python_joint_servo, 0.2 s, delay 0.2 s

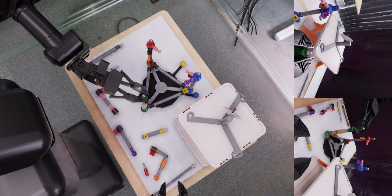R joints -51 -118 88 -128 -61 -21 37, 297 -303 272, 44 77 -46, 87 -49 0, 39. L joints -63 68 -94 -140 61 3 22, 376 0 264, 58 -77 -26, -80 -60 0, 17. Camera 270 -193 1102, 13 21 -97, 85 -53 0
right.servo_j([-0.887, -2.060, 1.538, -2.225, -1.056, -0.370, 0.651])
right.gripper.move(0.039)
left.servo_j([-1.091, 1.196, -1.639, -2.443, 1.069, 0.054, 0.388])
left.gripper.move(0.017)

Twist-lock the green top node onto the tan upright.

right.gripper.move(0.040)
left.servo_j([-1.073, 1.185, -1.651, -2.420, 1.043, 0.037, 0.383])
left.gripper.move(0.000)
